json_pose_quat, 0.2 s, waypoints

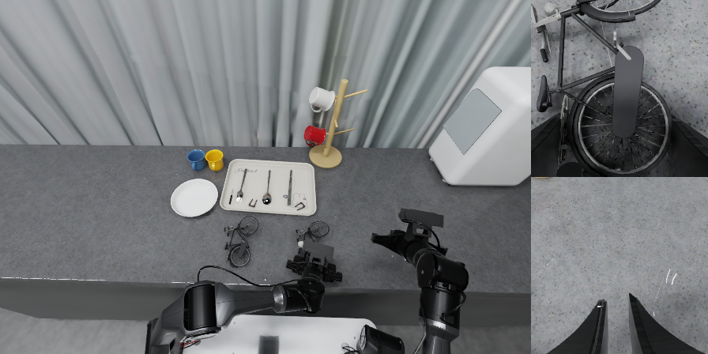R 231 -348 196, 71 -15 -69, -21 -98 0, 14. L 223 -147 15, 64 -19 -74, -25 -97 3, 76. Camera -82 6 804, 65 1 -76, 1 -100 0
{"right": {"position": [0.231, -0.348, 0.196], "rotation": [0.041, 0.913, -0.097, 0.394], "gripper": 0.014}, "left": {"position": [0.223, -0.147, 0.015], "rotation": [0.061, 0.926, -0.113, 0.356], "gripper": 0.076}}

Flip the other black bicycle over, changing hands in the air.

{"left": {"position": [0.228, -0.128, 0.020], "rotation": [0.031, 0.925, -0.093, 0.368], "gripper": 0.088}}
